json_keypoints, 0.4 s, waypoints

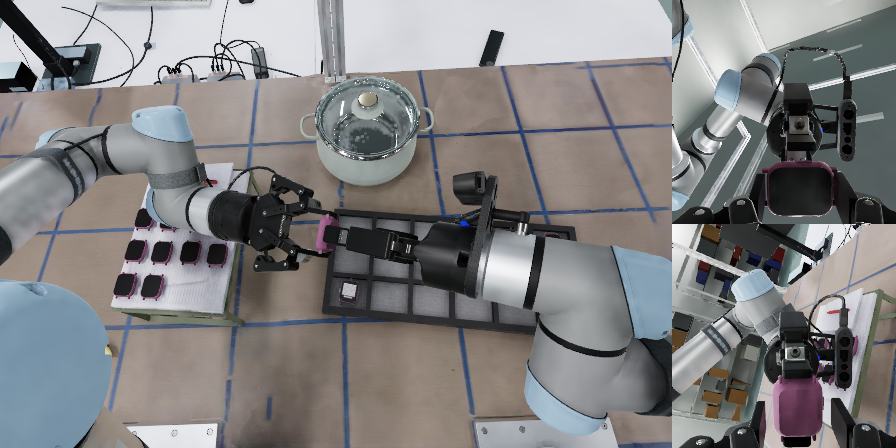R 357 -13 377, 35 88 -31, 25 -41 -88, 49. L 365 9 369, -35 -88 31, 90 -23 36, 51. Camera 178 -25 813, 41 4 -91, -2 -100 -5
{"right": {"points": [315.1, -119.5, 414.0, 348.8, 0.6, 407.3, 365.9, -27.3, 346.8]}, "left": {"points": [406.7, 114.9, 331.3, 396.5, 0.7, 381.2, 332.6, 17.2, 355.9]}}

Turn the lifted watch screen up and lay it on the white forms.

{"right": {"points": [313.2, -135.7, 429.1, 346.2, -17.3, 407.6, 360.1, -51.9, 349.4]}, "left": {"points": [406.2, 130.6, 349.3, 386.5, 12.9, 372.3, 350.6, 23.0, 359.5]}}
